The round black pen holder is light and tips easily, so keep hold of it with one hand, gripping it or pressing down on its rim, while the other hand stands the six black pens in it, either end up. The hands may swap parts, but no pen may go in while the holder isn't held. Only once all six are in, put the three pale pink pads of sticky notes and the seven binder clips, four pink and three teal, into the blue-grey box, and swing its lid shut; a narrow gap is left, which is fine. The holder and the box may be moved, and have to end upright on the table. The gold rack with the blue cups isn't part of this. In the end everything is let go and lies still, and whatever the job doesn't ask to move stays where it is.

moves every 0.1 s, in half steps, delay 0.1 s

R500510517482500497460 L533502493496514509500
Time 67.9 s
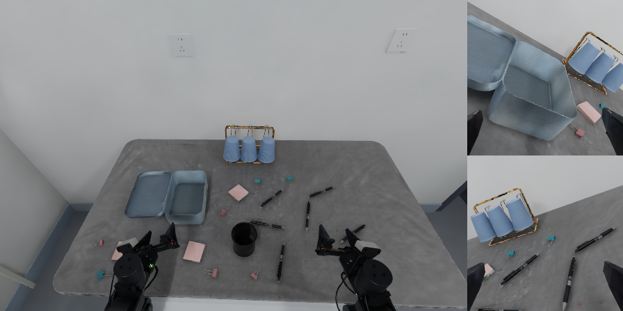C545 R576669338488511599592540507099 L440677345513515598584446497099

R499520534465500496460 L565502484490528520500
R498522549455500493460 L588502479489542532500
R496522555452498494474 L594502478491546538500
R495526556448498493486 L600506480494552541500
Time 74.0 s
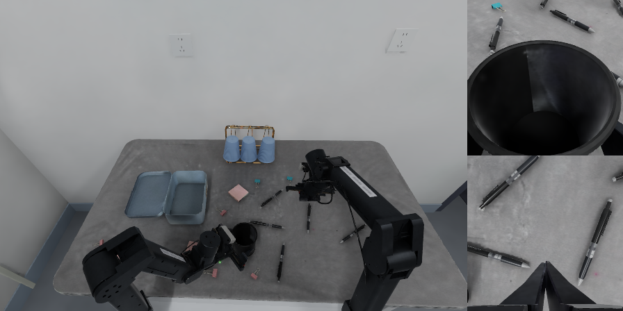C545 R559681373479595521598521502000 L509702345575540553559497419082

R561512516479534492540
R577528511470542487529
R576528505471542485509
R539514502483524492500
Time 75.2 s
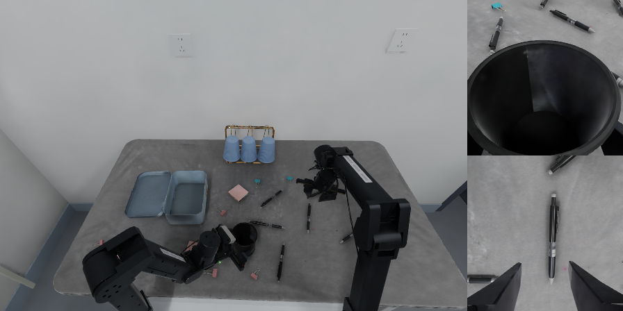C545 R573690379491600503596510473039 L509702345575540553559497419082

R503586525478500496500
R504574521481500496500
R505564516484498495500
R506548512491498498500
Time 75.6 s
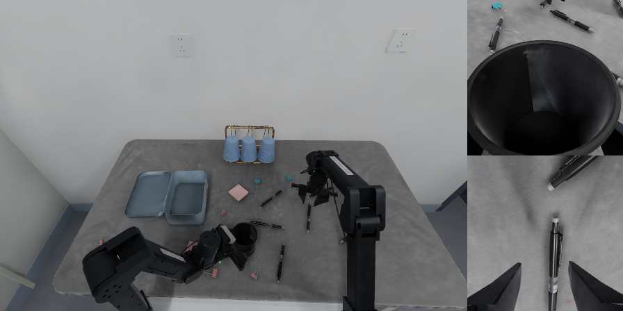C545 R573705384493599491596504472039 L509702345575540553559497419082

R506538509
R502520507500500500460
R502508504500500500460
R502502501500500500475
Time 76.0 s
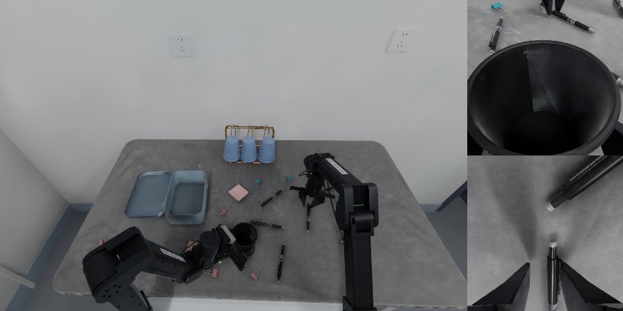C545 R574710385493599489596503472009 L509702345575540553559497419082

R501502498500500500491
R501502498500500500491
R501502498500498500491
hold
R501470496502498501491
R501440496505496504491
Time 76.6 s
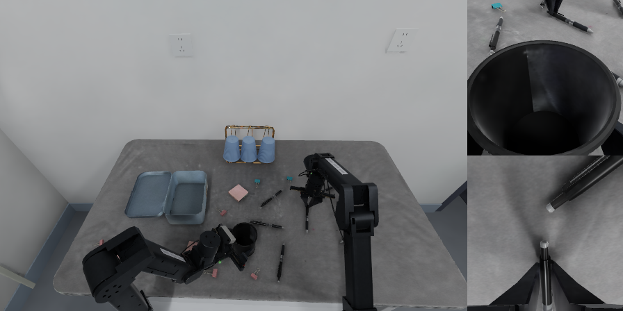C545 R574710385493599489596503472009 L509702345575540553559497419082

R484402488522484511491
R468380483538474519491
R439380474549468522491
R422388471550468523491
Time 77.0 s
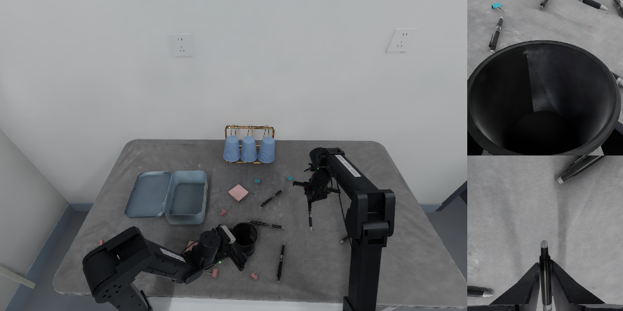C545 R570689380485599507598515486009 L509702345575540553559497419082

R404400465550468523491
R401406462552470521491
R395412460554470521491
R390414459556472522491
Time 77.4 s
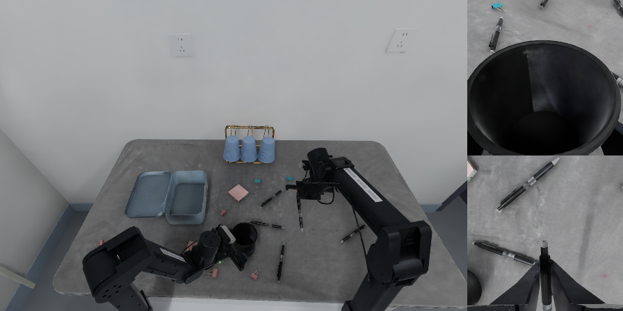C545 R552672370470590532595528513009 L509702345575540553559497419082

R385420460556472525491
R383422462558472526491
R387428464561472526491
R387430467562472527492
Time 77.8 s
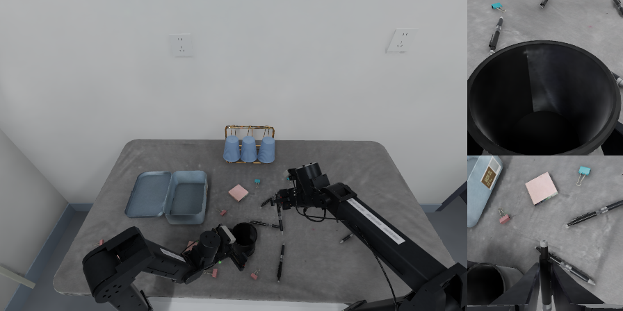C545 R530661359450570550585531542009 L509702345575540553559497419082

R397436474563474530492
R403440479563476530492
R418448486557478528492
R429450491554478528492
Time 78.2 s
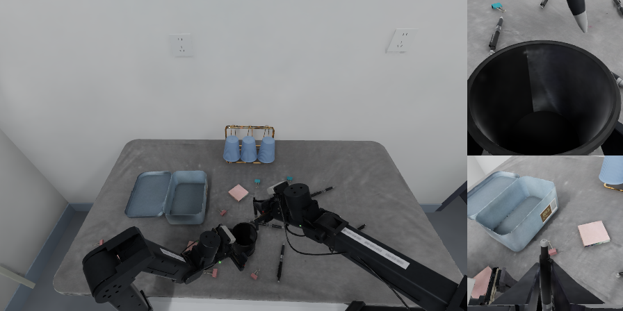C545 R512657353431542559571525565009 L509702345575540553559497419082

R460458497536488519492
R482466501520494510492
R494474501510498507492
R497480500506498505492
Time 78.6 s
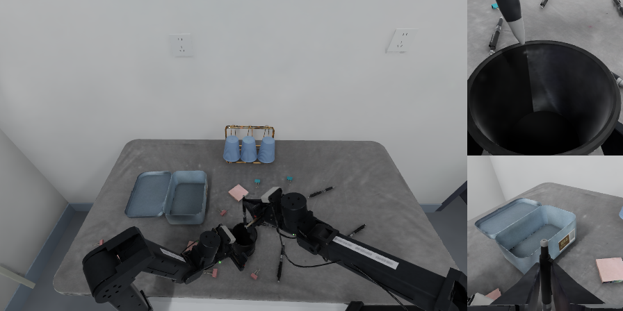C545 R508654352426530560567520572009 L509702345575540553559497419082

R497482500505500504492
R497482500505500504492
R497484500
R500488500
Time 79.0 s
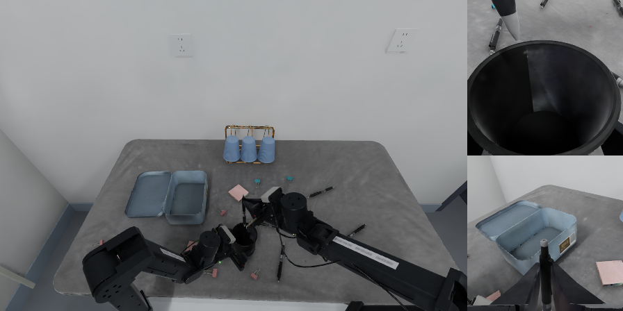C545 R508653352425528561566520572009 L509702345575540553559497419082

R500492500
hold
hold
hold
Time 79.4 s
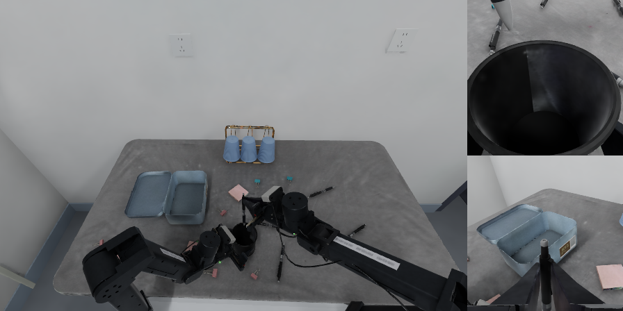C545 R508652352425527561566520572009 L509702345575540553559497419082

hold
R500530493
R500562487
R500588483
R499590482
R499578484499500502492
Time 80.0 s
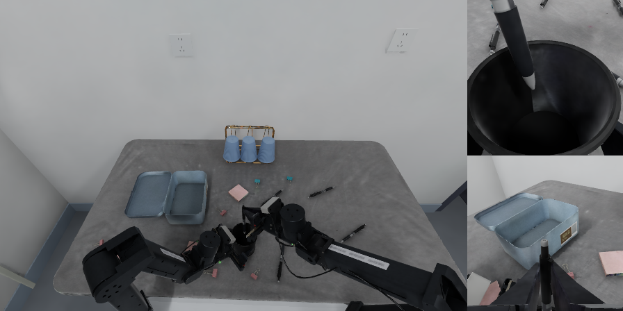C545 R508667349425528560566519573008 L509702345575540553559497419082

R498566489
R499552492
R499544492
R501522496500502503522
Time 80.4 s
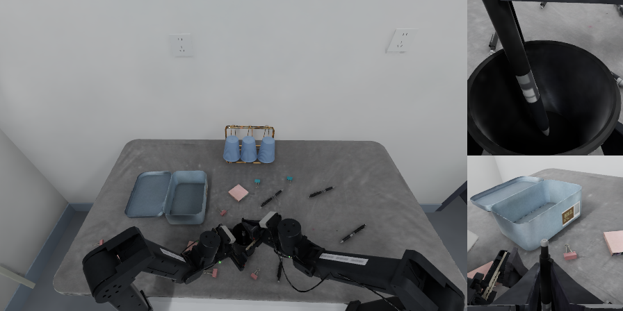C545 R507678347425528560565519573008 L509702345575540553559497419082

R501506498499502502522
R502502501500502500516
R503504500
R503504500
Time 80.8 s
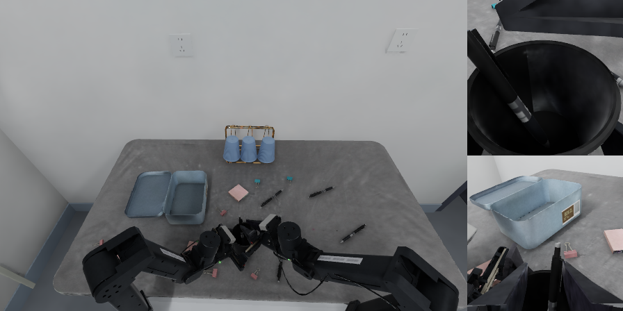C545 R507679347425527560566519573029 L509702345575540553559497419082

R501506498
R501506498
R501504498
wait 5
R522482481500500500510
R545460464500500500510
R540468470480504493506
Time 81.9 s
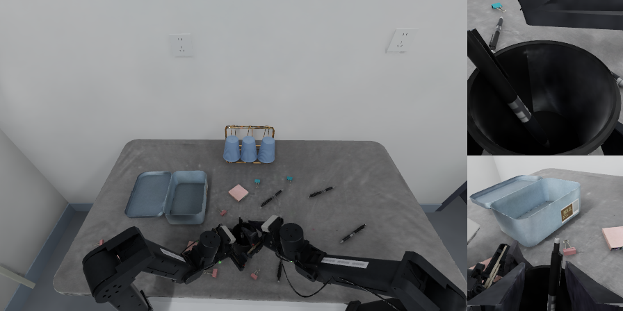C545 R511674343425526561566519573038 L509702345575540553559497419082

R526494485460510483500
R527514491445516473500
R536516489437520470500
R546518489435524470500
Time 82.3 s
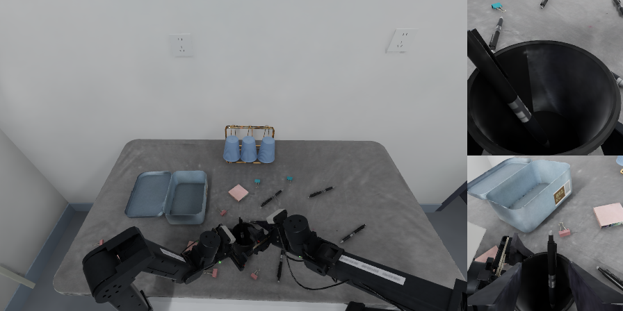C545 R516671342435552555574529560039 L509702345575540553559497419082

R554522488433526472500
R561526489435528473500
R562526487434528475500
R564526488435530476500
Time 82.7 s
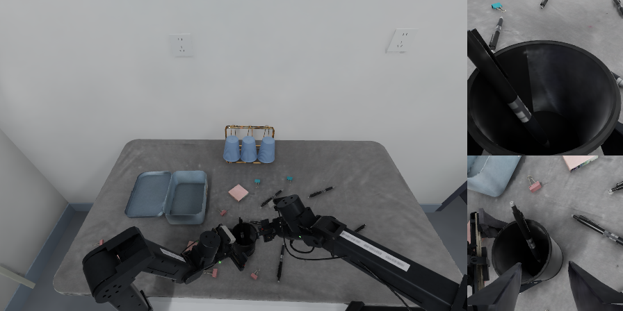C545 R525674342455581539589534532039 L509702345575540553559497419082

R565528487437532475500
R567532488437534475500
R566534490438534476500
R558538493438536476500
